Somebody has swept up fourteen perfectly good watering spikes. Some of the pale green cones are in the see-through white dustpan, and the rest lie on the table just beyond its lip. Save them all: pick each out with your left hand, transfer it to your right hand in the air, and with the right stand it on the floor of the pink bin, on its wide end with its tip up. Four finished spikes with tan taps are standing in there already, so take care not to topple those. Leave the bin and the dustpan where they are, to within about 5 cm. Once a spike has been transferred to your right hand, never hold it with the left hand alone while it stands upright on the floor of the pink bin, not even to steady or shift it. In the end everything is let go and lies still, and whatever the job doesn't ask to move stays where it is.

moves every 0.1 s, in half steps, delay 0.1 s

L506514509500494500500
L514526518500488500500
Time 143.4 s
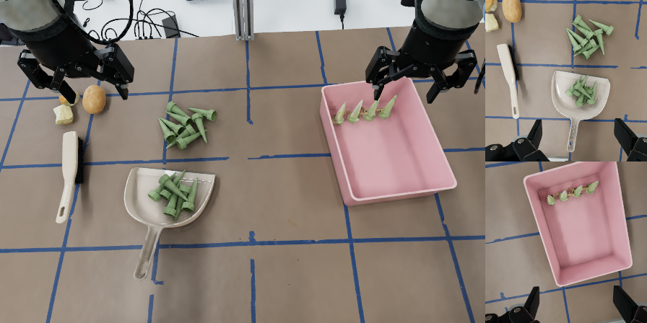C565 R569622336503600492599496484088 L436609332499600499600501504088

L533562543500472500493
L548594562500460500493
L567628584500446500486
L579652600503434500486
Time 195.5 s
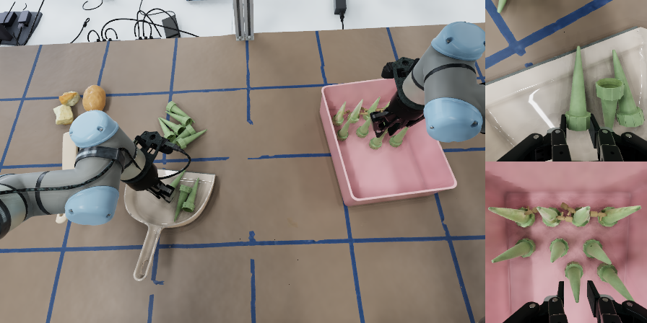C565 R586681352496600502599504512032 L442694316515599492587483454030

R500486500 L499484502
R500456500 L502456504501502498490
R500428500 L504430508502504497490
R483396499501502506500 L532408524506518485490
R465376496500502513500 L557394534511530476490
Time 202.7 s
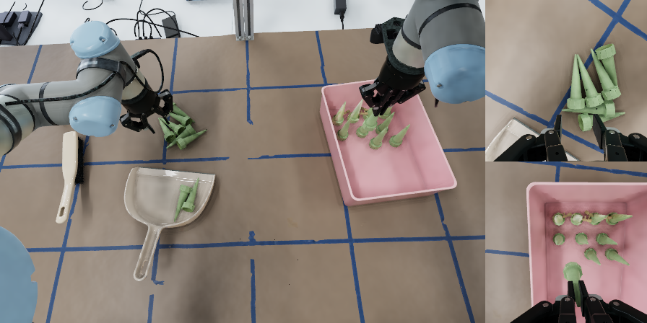C565 R572652350500600499599500511010 L439677361507600504585491553042

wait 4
R500512500 L500508500
R500524500 L503518500
R500554500 L504538501
R500580500 L504556501
R500608500 L507568500
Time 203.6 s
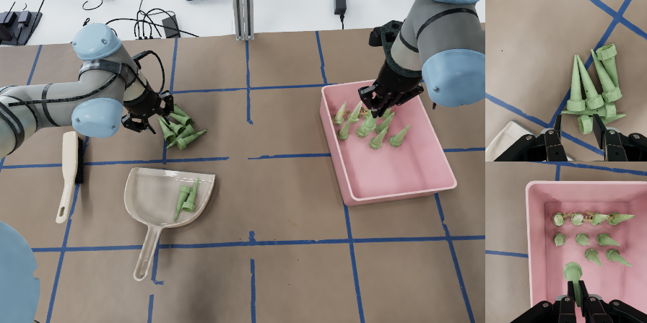C565 R572656350500600500599500511010 L439680361507600505585491552042

R500628500 L507572500
R500626500 L506566499
R500620500 L504558501
R500596497 L503550500
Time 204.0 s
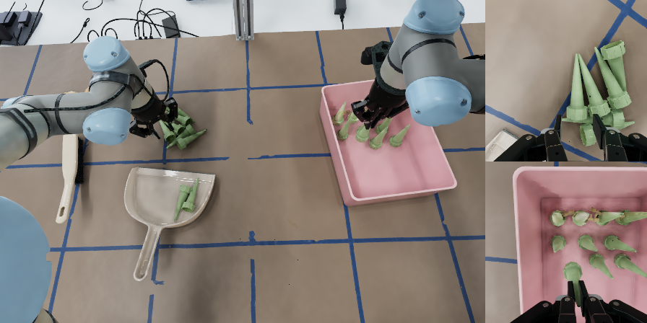C565 R572671351500600500599500511010 L440688362507600505585491552042

R500576497 L503544500
R501552498 L503538500
R500536500 L504534498
R500522500502498501522 L502528497
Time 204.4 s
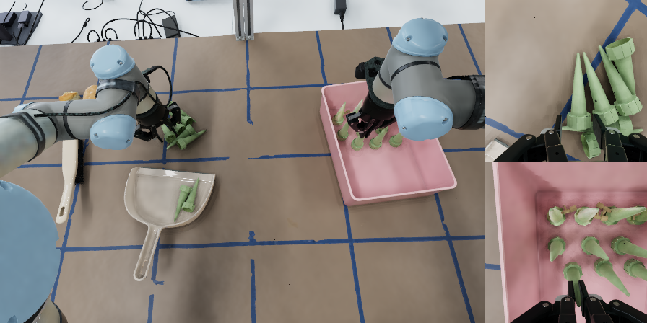C565 R572679350500600500599500511010 L440693362507600505585491552042

R500514500502498501522 L502522497
R500508500500498500522 L501516498
R500506500500500500522 L501512498
R500504500500500500515 L501506498498498499460
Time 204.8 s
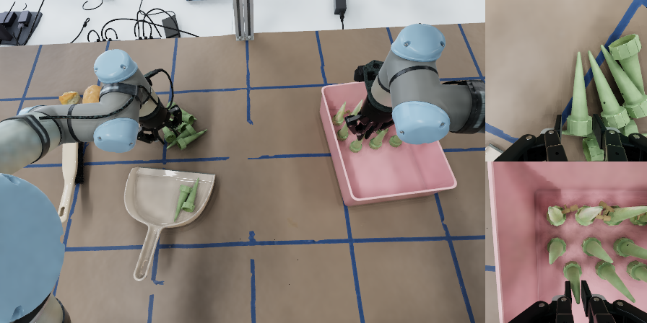C565 R572681350500600500599500511031 L440695362507600505585491552042

L500504497498498499460
L500502497498498499460
hold
L498500499500500500469
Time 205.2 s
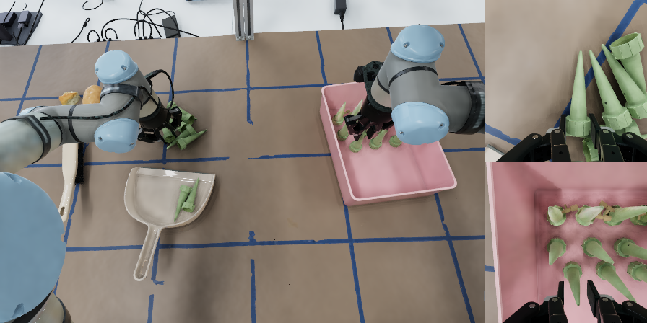C565 R572681350500600500599500511032 L440696362508600504585491553031

L498500499500500500469
R500492500 L498492499500500500469
R500484500 L498484499
R500456500 L500454497500502500490
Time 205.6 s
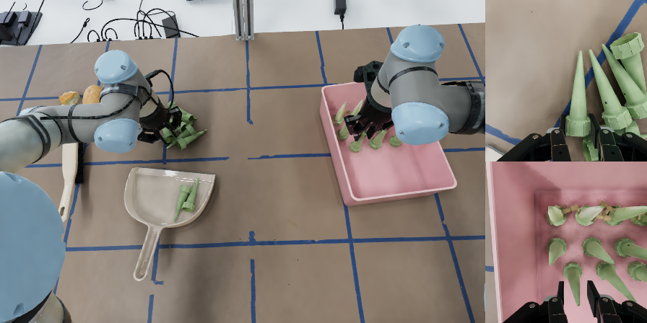C565 R572681350500600500599500511032 L440696362508600504584491553031

R500428500 L502426497501506498490
R484394501500500507500 L522402494503526492490
R468372496501502516500 L541388489505544486490
R429368491500504533500 L574398478511574476490
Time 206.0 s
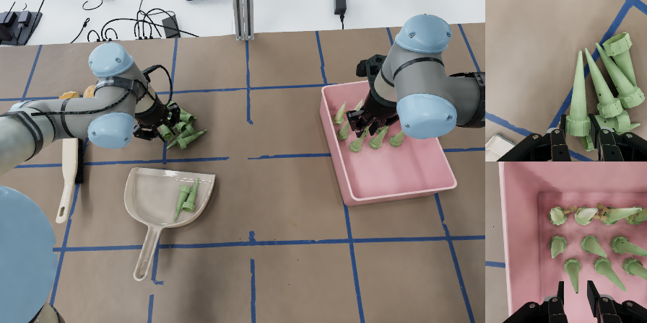C565 R571673350498600499599502511032 L442687361510599503587490548031

R395372486500506550500 L600410471517600468490
R356384481498508566500 L623424463527620461490
R329394478497508580500 L637434458535634457490
R311402474496510588500 L645442454545638454490
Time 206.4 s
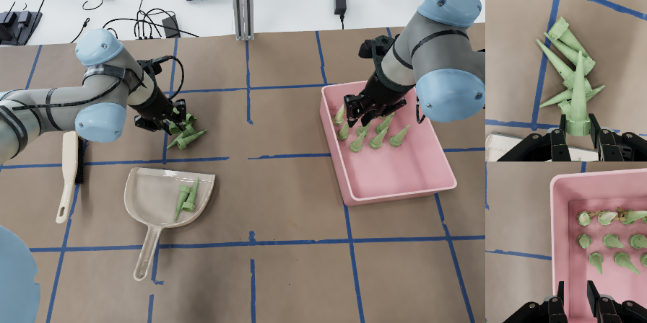C565 R558659348476597499597524509032 L454677357525597503596475507031

R301406474494510594500 L649444452553640453490
R309412473494510591500 L652444452562636452490
R321420475493508585500 L652444452569634452490
R355432480495506569500 L652446452577630451490
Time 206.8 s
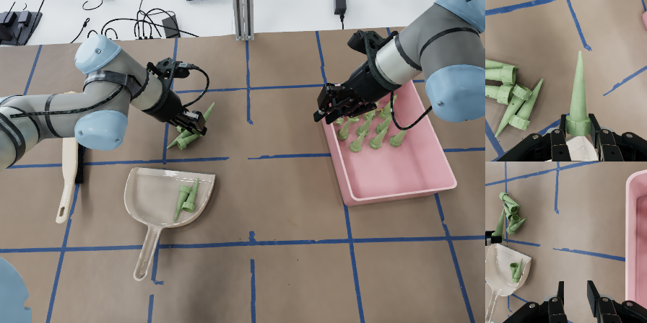C565 R534648345442581498581558504032 L472671352546588503576462448031

R386446484496506555500 L652446452585626451490
R424462488498504536500 L645448454586616453490
R455476493499502522500 L637450456588606454490
R475486496499500512500 L613458463575584461490
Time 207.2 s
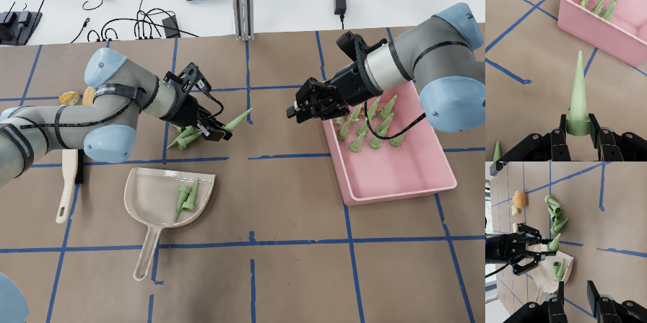C565 R521643343426567499567574501032 L489665346565576502531476408031

R487492498 L589468469561564469490
R494496498 L559480479543542480490
R496498499 L535488487527524488490
L520494493515514494490
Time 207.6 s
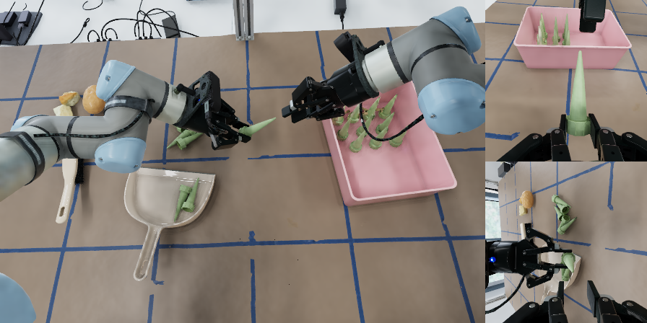C565 R520642343424565498565576501032 L499661343574567502505497400031

L511496496507506498490
L507498498
L504500498
hold
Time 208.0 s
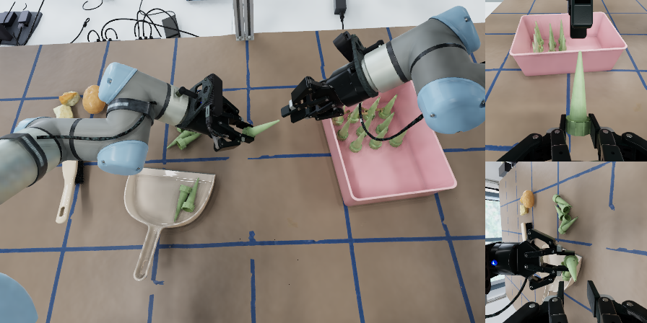C565 R519642343424565498565576501032 L501661343575566502502500400031

hold
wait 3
R493508500500502500500
R486514499502504501500
R467532497503504502500
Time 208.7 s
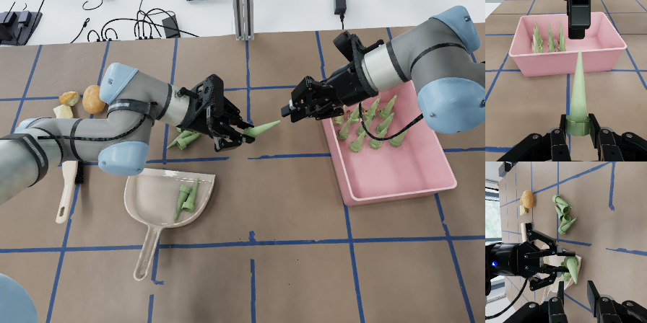C565 R519642343424565499565576501032 L501661343575566502502500400031

R451546495505506504500
R442552496504504505500
R440554497502504504500
R450544497
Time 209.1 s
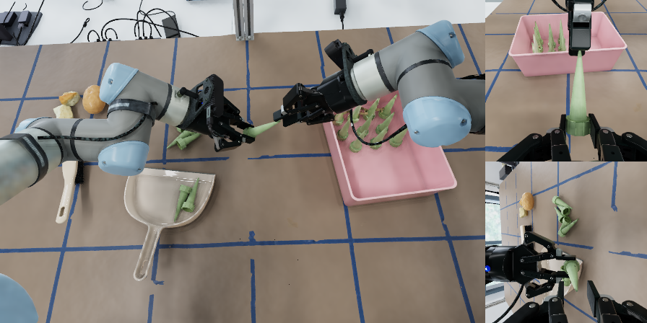C565 R514647343423564501564577501032 L501661343575566502502500400031

R460534497
R475522496502502501468
R487512498500500500468
R494506498500500500468
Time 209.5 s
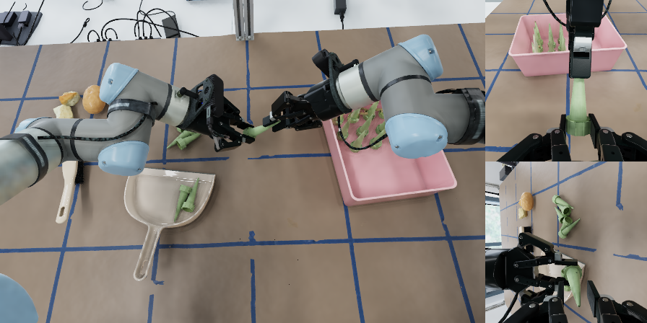C565 R509651343423564502564577501032 L501661343575566501502500400031

hold
R498500499500500500480
R498500499500500500490
R498500499500500500490 L500498500500500500517
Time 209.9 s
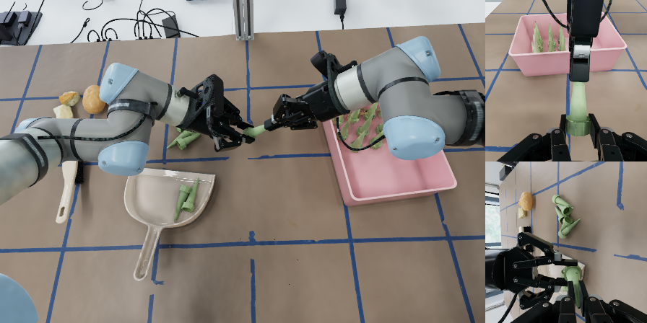C565 R509651343423564502564577501010 L501661343575566501502500400031

R500500500500500500490 L500498500500500500517
R511494498 L487494500500500500517
R521488499 L477488500500500500517
R560482498500500490490 L446486509492492507516
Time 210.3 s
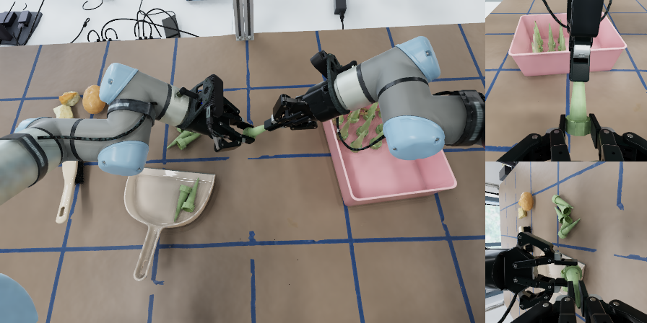C565 R509651343423564502564577501010 L500661343575566501502500400040

R594476499502498481490 L418486516482482514500
R643482500502498464490 L394502530462460527500
R678488500503496452490 L376514544447438537500
R707496499505494441490 L376526551430414542500
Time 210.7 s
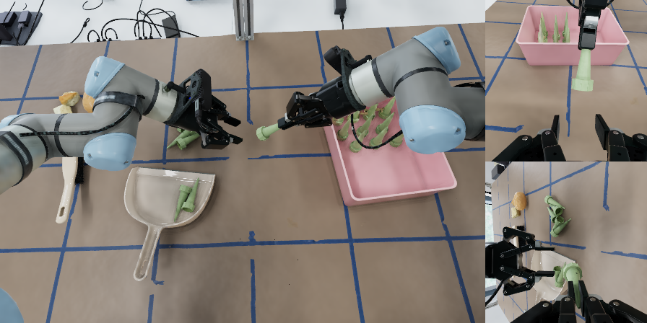C565 R522649343430571502571570502010 L490660345570571502513490401048

R724502499504492432490 L379534554421396545500
R734506499503492430490 L383536555419380544500
R740508499503492427490 L389540554420370542500
R742508498501492426490 L392542553426362542500
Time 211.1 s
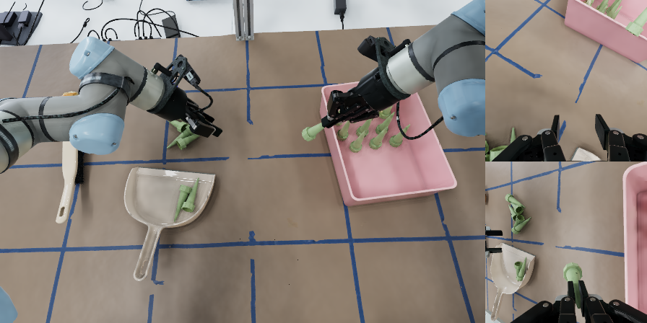C565 R548650343452588501588548505010 L476664352554584503556467425048

R742508498501492426490 L394542553430356540500
R732508498502492428490 L397542553438352538500
R721506500499492432490 L397542553444350538500
R681504499500492444490 L397540553454346538500
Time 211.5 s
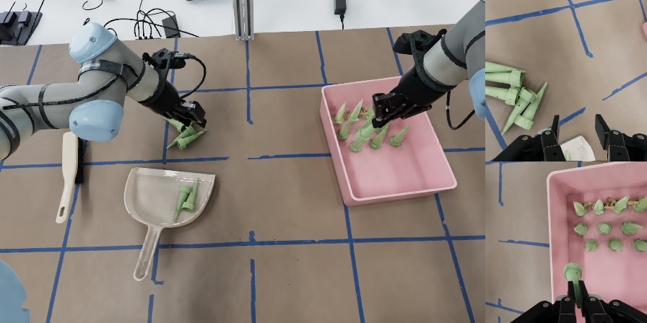C565 R577652342481598500598519509010 L463670358536593504592465482048

R646502500499494454490 L399540551459344537500
R596500500499496472490 L404538550469350534500
R559500502501498483490 L408536548477354533500
R532500501500498490490 L427530540485380526500
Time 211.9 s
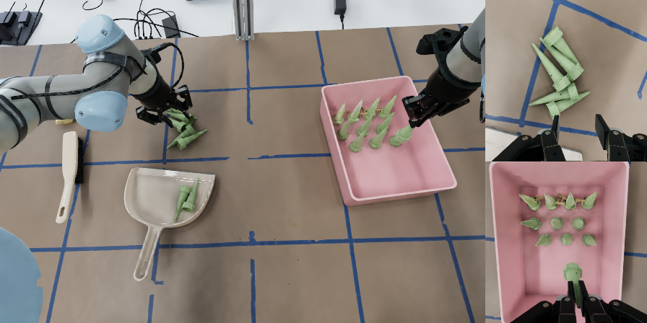C565 R592652342497600500599503511010 L452674363520598505590480539048

R516500502 L440524532491404521500
R509500502 L463514522496438515500
R504500501 L478508513498462509500
L490504507499480504500
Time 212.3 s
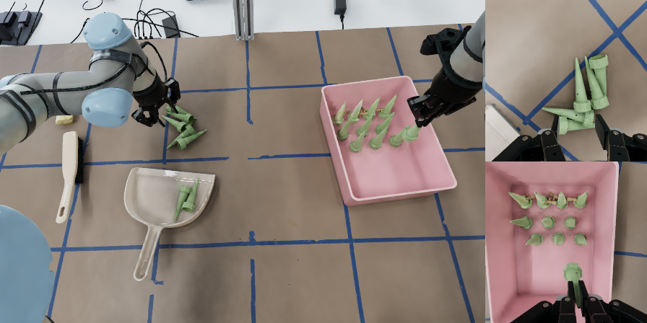C565 R595652342500600500599500511010 L444677367507600506565491576048

L496502505500490503500
hold
hold
hold
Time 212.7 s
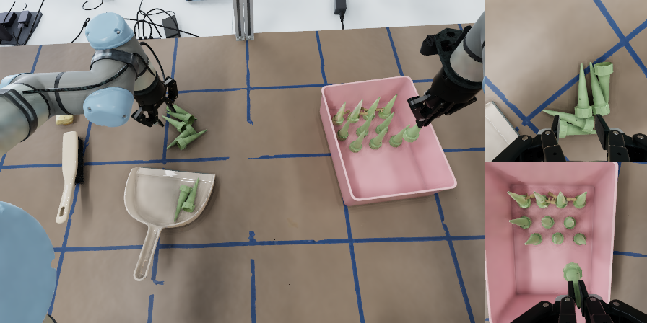C565 R595652342501600500599499512010 L443678368506600506562492578048

hold
hold
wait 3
R500512500 L502512507500500500495
R500524500 L506526512500498500495
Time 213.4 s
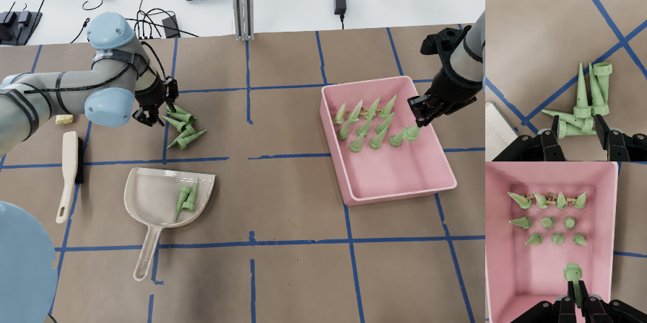C565 R595652342500600500599500512010 L443678368505600507561492578048

R500554500 L507550520500496500488
R500582500500500503490 L509570524500494500489
R500610500 L507574523500494500492
R500630500 L505574519500496500493
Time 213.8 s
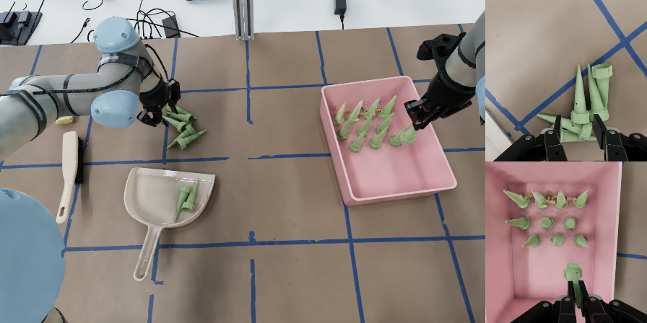C565 R595659343500600500599500511010 L444684370505600507560491579038

R501628498 L505564514
R501622498 L504556508
R500598497 L504548505
R500578497 L503542502
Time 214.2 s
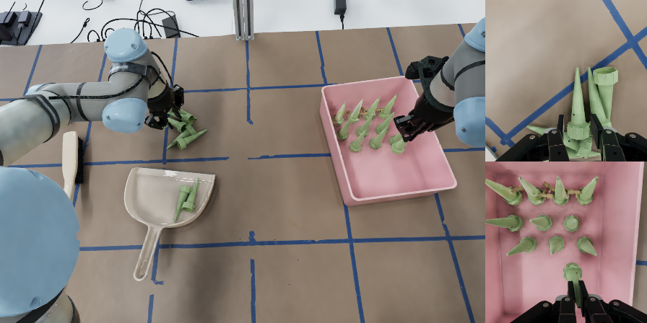C565 R595672343499600500599501512010 L445691372505600507560491580037

R500554497 L502534501
R500536497 L501528498
R500524497500500500522 L500520497
R500514497500500500522 L500514497
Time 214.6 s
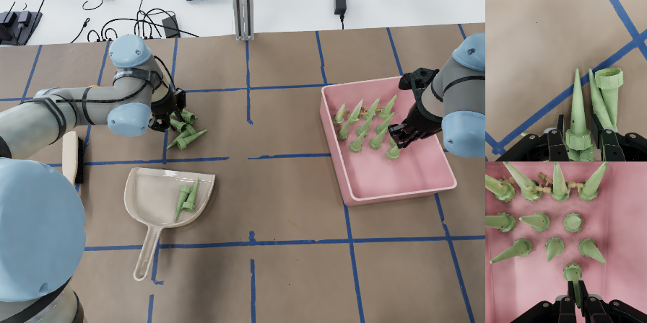C565 R595680343499600501599501512010 L445695373505600507560491580037

R501510498500500500522 L500508497498500499464
R501506498500500500522 L500504497498500499464
R501504498500500500516 L500502497498500499464
hold
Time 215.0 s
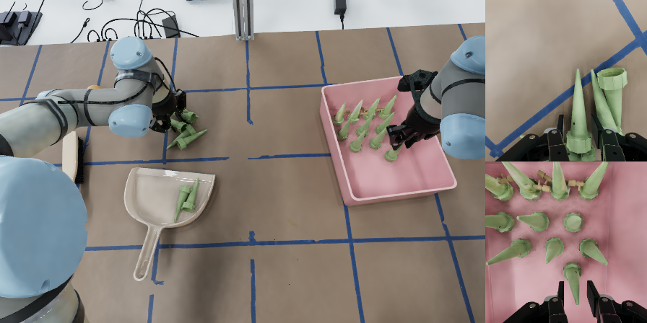C565 R595681343499600501599501511032 L445696373505600507560491580025

L498500499500498500475
L498500499499498502481
L498500499499498502481
R500492500 L498492499499500502481
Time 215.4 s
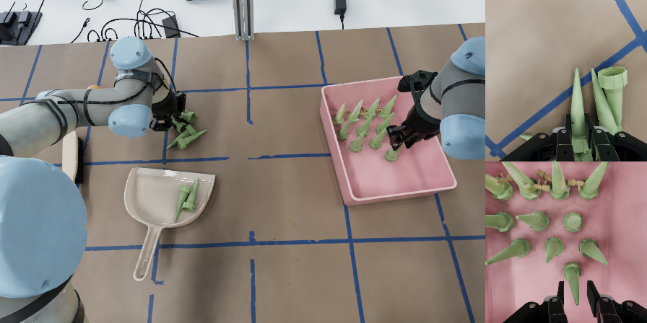C565 R595681343499600501599501511032 L445696372506600506559491580019

R500484500 L498484499
R497450500 L500454497500504500490
R497418500 L502426497501506498490
R476388502500502507500 L520402490503526492490
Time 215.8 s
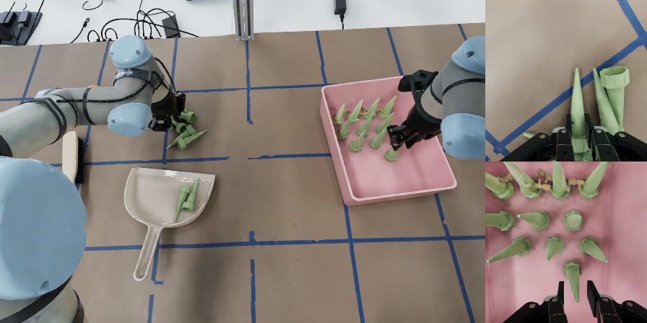C565 R595678342499600500599501512032 L445693372505600505560492580019

R453368502499502514500 L536388482504544488490
R408374503500504530500 L563396470510576480490
R366384501500506543500 L586406460515602474490
R328402502499506557500 L606420450523624467490
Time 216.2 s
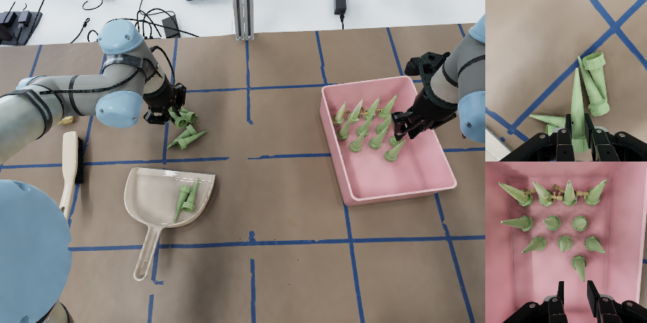C565 R590666342493600500599507511032 L449683370511599506572488568019

R300414502498508566500 L619434442529638465490
R285422502497508570500 L627440438539644462490
R278426502494508574500 L630442438546646459490
R273428501495508576500 L631444436554644458490
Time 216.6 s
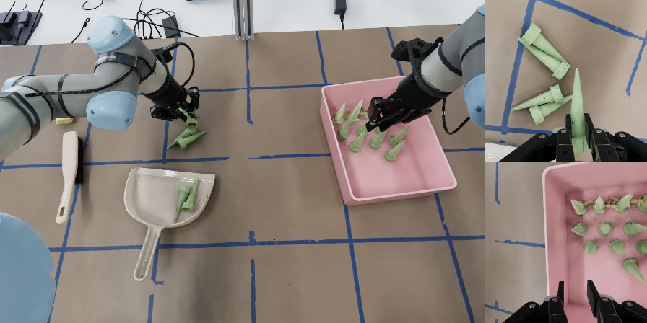C565 R567656343468595500594532508032 L462674363529596505594471519019

R272430503495508576500 L631444436561642459490
R282434503493506572500 L631444436570638458490
R293438501492506570500 L631444436575634457490
R330450499493504555500 L631442436584630456490
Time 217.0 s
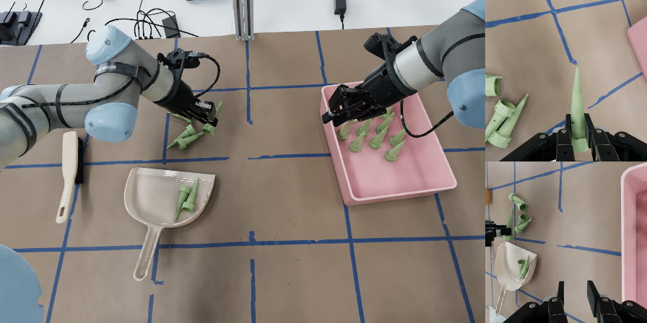C565 R537647343437578499578563504032 L480667355551586503575458449019

R366460498493504545500 L630442435589626455490
R413474499497502530500 L624446439593614457490
R446484499498502519500 L618448441593604457490
R471490498498500509500 L596456450579582465490
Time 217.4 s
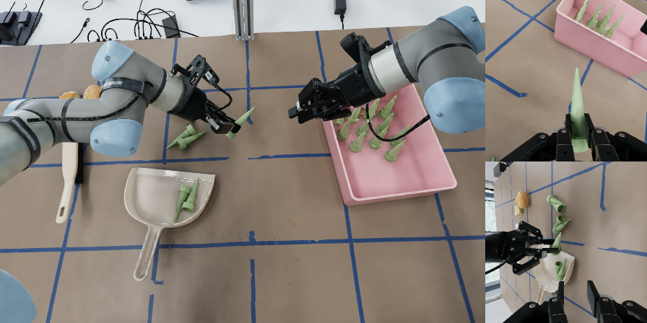C565 R522643343424565499565576501032 L495661348568574502531475408019

R486494499 L576464460565564471490
R493496500 L551476473543542483490
R496498499 L532484481527526491490
L518490489516514495490
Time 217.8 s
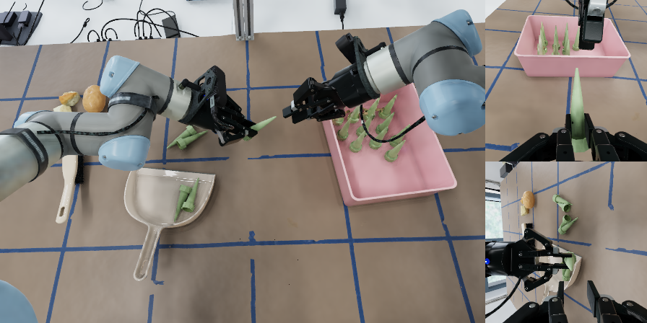C565 R520642343423564498564577501032 L503657343576565502505497400019

L509494494507506498490
L505496496
L504496498
L504498498
